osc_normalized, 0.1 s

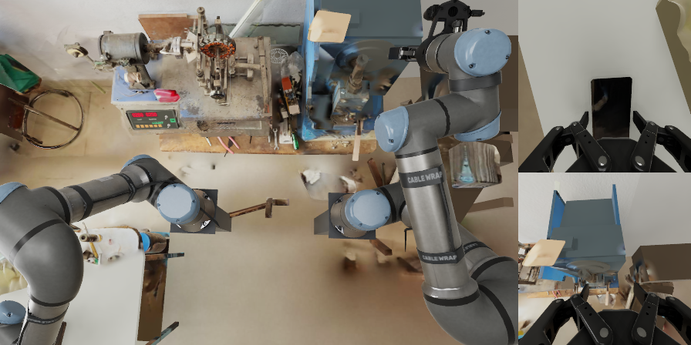R 369 -347 647, 51 0 -86, -3 -100 -2, 88. L -419 756 254, 0 1 -100, 99 -12 0, 87. Camera -113 -9 1434, 21 5 -98, 4 -100 -4

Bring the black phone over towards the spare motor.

[0.000, 0.000, 0.000, 0.000, 0.000, 0.000, -1.00, 0.000, 0.000, -0.003, 0.000, 0.000, 0.000, -1.00]
